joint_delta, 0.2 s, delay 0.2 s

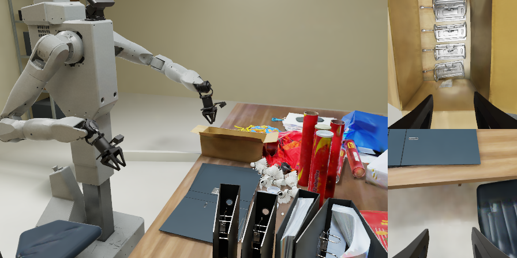R joints 31 -20 -13 127 -29 -52 -7, 409 -363 209, 71 -3 -70, -4 -100 -1, 43. L joints 39 59 -55 -95 113 54 -49, 600 345 209, 26 -1 -96, -5 -100 0, 43. Torso joints -191. Base. Camera 1184 -1569 889, -32 88 -34, 94 34 0

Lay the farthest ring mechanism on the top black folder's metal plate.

R500500500500500500500499 L500500500500500500500501 B520502500
